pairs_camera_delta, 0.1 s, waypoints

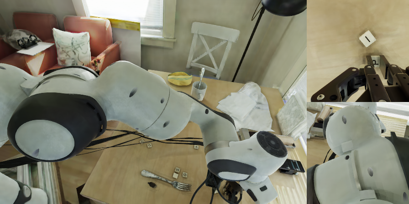R 280 338 608, 1 71 70, 41 -64 65, 17. Camera 683, -1 -72 -70

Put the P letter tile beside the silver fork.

position x=-8 y=-41 z=-37 rotation rx=-0.1 ry=-0.7 rz=-0.6 grip=-17
